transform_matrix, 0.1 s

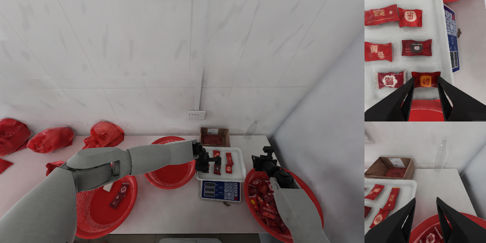R 528 -367 182, 82 0 -57, 0 -100 0, 45. L 490 -77 118, -8 -37 -93, -98 20 1, 47. Base. Camera 159 61 912, 66 0 -75, 0 -100 0
right matrix: 0.569 0.001 0.823 0.528 0.001 -1.000 0.000 -0.367 0.823 0.001 -0.569 0.182; gripper: 0.045
left matrix: -0.182 -0.980 -0.084 0.490 -0.908 0.201 -0.368 -0.077 0.377 0.009 -0.926 0.118; gripper: 0.047
base: 0.000 0.000 0.000

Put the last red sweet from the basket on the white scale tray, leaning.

right matrix: 0.569 0.000 0.822 0.528 0.001 -1.000 0.000 -0.367 0.822 0.001 -0.569 0.182; gripper: 0.046
left matrix: -0.194 -0.979 -0.057 0.506 -0.910 0.201 -0.363 -0.077 0.367 -0.019 -0.930 0.120; gripper: 0.041
